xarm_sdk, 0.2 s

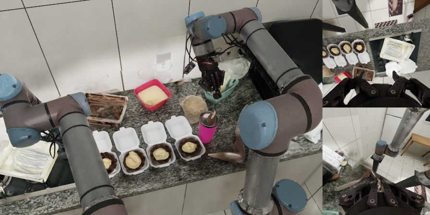R 400 -159 335, -58 -19 -79, -46 88 13, 10. L 418 493 349, 34 -6 -94, 17 99 0, 88. Camera -294 231 1214, 61 -15 -78, -23 -97 0
right.set_servo_cartesian([399.9, -158.9, 335.3, 170.7, -36.5, -146.7])
right.set_gripper_position(100)
left.set_servo_cartesian([418.5, 492.7, 349.4, 179.8, 19.9, 170.0])
left.set_gripper_position(850)

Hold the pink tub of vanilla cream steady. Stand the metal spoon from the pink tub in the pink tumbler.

right.set_servo_cartesian([399.9, -159.1, 305.0, 170.7, -36.7, -146.6])
right.set_gripper_position(1)
left.set_servo_cartesian([418.6, 492.5, 349.4, 179.8, 19.7, 170.0])
left.set_gripper_position(848)
